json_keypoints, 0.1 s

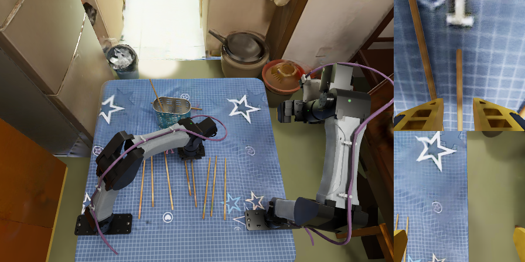R 274 -355 302, 46 0 -89, -2 -100 0, 93. L 250 -13 27, 6 1 -100, 7 -100 0, 23. Camera -110 -19 920, 47 -2 -88, -3 -100 1
{"right": {"points": [218.7, -354.8, 408.1, 275.1, -298.8, 301.9, 273.4, -411.7, 301.5]}, "left": {"points": [243.0, -13.7, 147.0, 252.0, -34.7, 27.2, 248.8, 8.6, 27.3]}}

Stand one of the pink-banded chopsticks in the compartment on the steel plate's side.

{"right": {"points": [218.7, -354.7, 408.1, 275.1, -298.7, 302.0, 273.5, -411.7, 301.6]}, "left": {"points": [243.5, -13.9, 141.9, 254.8, -37.7, 22.8, 251.3, 6.4, 21.8]}}
